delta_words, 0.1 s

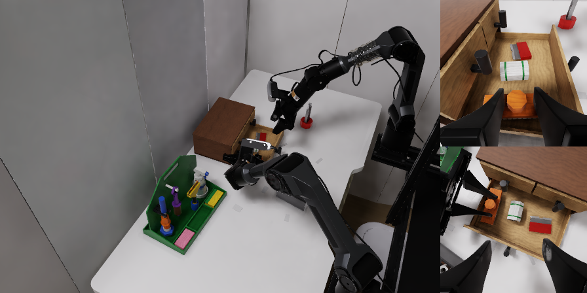R 185 906 999, -48 88 0, 0 0 100, 63. L 105 999 943, 26 46 85, 96 0 -29, 36. Camera 1046, 0 71 70, 100 0 0

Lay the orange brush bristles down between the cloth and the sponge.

R right 0 open 1 L left 3 ccw 1 open 1
